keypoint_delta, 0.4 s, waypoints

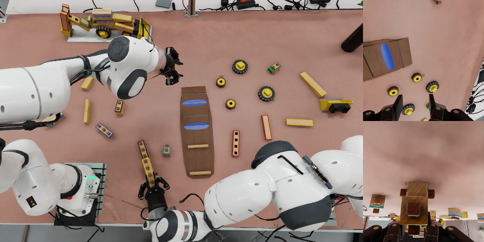R -164 997 69, -30 51 81, -94 0 -35, 32. L -26 768 471, 43 84 33, 2 -38 93, 44. Camera 1057, -2 95 31, 100 3 0

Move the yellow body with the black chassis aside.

R497494508475516480535516502 L500500499500501501500501501
